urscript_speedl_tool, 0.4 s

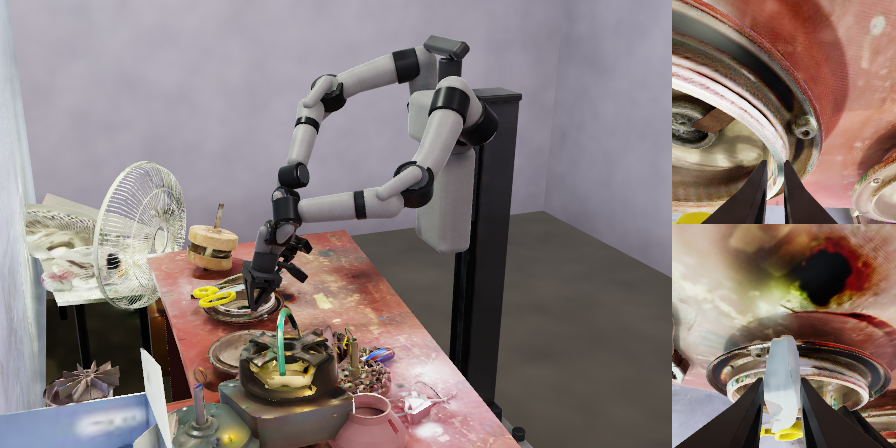R -166 751 1702, -33 89 -33, 76 4 -65, 22. L -191 769 1558, -25 96 -12, 42 0 -91, 10. Camera 821, 0 34 94, 100 0 0

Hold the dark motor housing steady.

speedl(in_tool([0.007, 0.004, 0.016, 0.00, 0.00, 0.00]), a=5) # right
rq_move(255) # right
speedl(in_tool([0.000, 0.000, 0.000, 0.00, 0.00, 0.00]), a=5) # left
rq_move(255) # left
